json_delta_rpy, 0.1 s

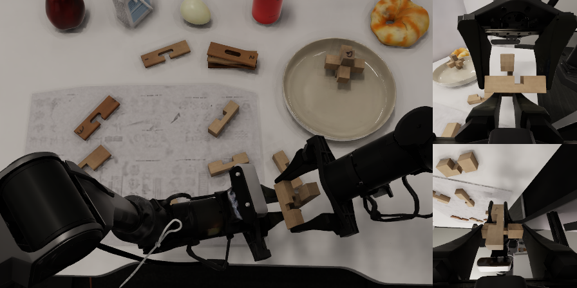R 201 -87 127, -20 65 -73, -96 -29 0, 69. L 209 -86 84, 28 -89 -35, -95 -30 0, 19. Camera -1 26 859, 37 0 -93, 4 -100 1

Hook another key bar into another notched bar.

{"right": {"position": {"x": 0.8, "y": -2.5, "z": 0.1}, "grip": 0.57}, "left": {"grip": 0.06}}
